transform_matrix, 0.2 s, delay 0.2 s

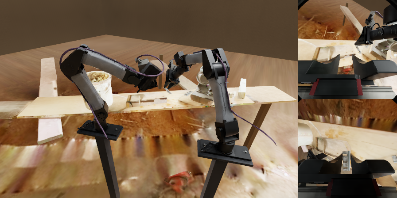R 404 19 88, 23 60 -77, 45 -76 -46, 27. L 251 98 179, 97 10 -23, 16 -95 27, 43. Camera -561 -95 586, 82 21 -53, 24 -97 0
right matrix: 0.863 0.452 0.225 0.404 0.243 -0.763 0.599 0.019 0.442 -0.462 -0.768 0.088; gripper: 0.027
left matrix: 0.187 0.163 0.969 0.251 0.294 -0.950 0.103 0.098 0.937 0.266 -0.226 0.179; gripper: 0.043

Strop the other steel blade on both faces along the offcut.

right matrix: 0.976 0.209 0.057 0.340 0.065 -0.533 0.843 0.060 0.207 -0.820 -0.534 0.123; gripper: 0.000
left matrix: 0.018 0.385 0.923 0.287 0.688 -0.674 0.267 0.074 0.725 0.630 -0.277 0.149; gripper: 0.044
